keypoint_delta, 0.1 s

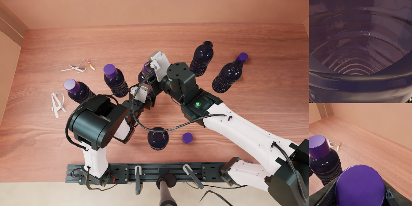R -27 539 301, -61 38 70, 75 0 66, 45. L -42 713 309, 40 21 89, 91 0 -41, 76. Camera 787, -2 95 31, 100 2 0

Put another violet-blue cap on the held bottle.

R497507503505504503497504496 L500500500495500502506500497
